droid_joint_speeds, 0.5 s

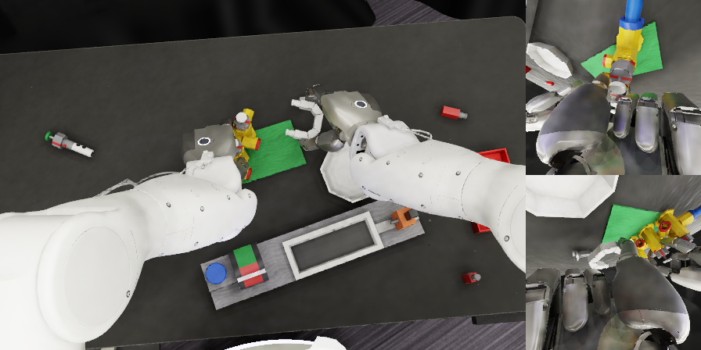R joints 101 -20 -62 76 -34 -35 -9, 559 -116 61, 14 39 -91, -96 29 -2, 71, tips -57 -57 203, -57 -143 200, -28 -76 99, -8 -78 92, 10 -84 81. L joints 107 4 -64 82 -15 -34 -33, 515 32 71, 10 -16 -98, 91 41 2, 29, tips -44 81 199, -43 121 200, -19 77 101, 2 79 94, 19 86 84. Camera 241 7 956, 25 -2 -97, -10 -100 0

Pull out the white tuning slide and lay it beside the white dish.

[-0.36, -0.44, 0.18, -0.76, -0.31, 0.50, 0.57, 0.71, 0.000, 0.000, 0.000, 0.000, 0.000, 0.000, 0.000, 0.000, 0.000, 0.000, 0.000, 0.000, 0.000, 0.000, 0.000, 0.00, 0.00, 0.00, 0.00, 0.00, 0.00, 0.00, 1.00, 0.000, 0.000, 0.000, 0.000, 0.000, 0.000, 0.000, 0.000, 0.000, 0.000, 0.000, 0.000, 0.000, 0.000, 0.000]
